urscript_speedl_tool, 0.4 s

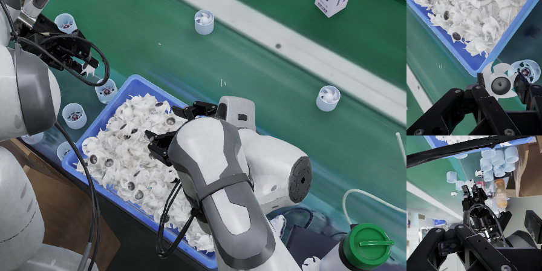R -77 893 425, -64 56 53, -67 -7 -74, 68. L -272 1054 648, 63 76 -16, -77 64 -4, 40. Camera 1220, 0 91 41, 100 0 0

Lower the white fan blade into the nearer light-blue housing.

speedl(in_tool([-0.028, 0.008, 0.097, -0.14, -0.04, -0.16]), a=5) # right
rq_move(56) # right
speedl(in_tool([0.121, -0.081, -0.022, 0.46, 0.21, 0.31]), a=5) # left
rq_move(255) # left
